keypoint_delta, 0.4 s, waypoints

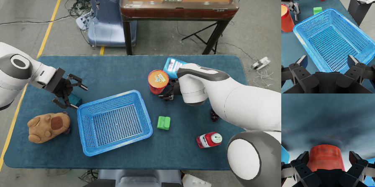R 120 829 368, -64 72 26, -39 -1 -92, 85. L -280 632 243, 61 76 -22, -34 0 -94, 85. Camera 859, -2 92 39, 100 2 0

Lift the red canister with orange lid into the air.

R493514513498496503497497504
